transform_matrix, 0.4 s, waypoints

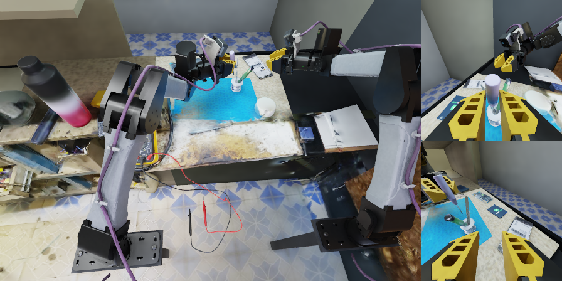R 587 -183 119, 51 81 -29, 84 -54 -1, 31. L 553 -27 139, 40 -91 -2, -91 -40 -2, 17. Camera -28 101 584, 51 -6 -86, -7 -100 3
right matrix: 0.165 0.841 0.515 0.587 0.242 -0.540 0.806 -0.183 0.956 -0.008 -0.293 0.119; gripper: 0.031
left matrix: -0.008 -0.915 0.404 0.553 -0.025 -0.404 -0.915 -0.027 1.000 -0.017 -0.020 0.139; gripper: 0.017

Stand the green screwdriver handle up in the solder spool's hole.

right matrix: 0.166 0.848 0.503 0.584 0.230 -0.529 0.817 -0.183 0.959 -0.020 -0.283 0.116; gripper: 0.032
left matrix: -0.055 -0.899 0.434 0.548 -0.046 -0.432 -0.901 -0.038 0.997 -0.069 -0.018 0.127; gripper: 0.011
